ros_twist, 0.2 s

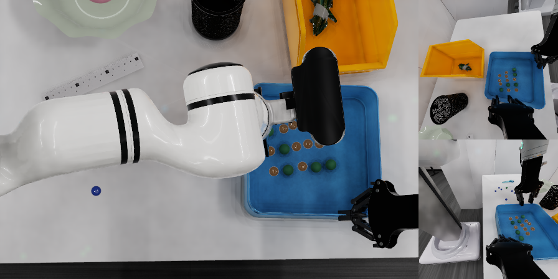R 218 -216 51, 2 67 -74, 100 -3 1, 3. L 341 -94 87, 21 -21 -95, -98 -10 -19, 27. Camera 149 2 850, 22 -3 -98, -1 -100 3

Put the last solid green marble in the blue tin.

right_twist: {linear: {x: 0.000, y: 0.000, z: 0.000}, angular: {x: 0.00, y: 0.00, z: 0.00}}
right_gripper: {position: 0.000}
left_twist: {linear: {x: 0.013, y: 0.252, z: 0.121}, angular: {x: 0.06, y: 0.19, z: 0.28}}
left_gripper: {position: 0.027}
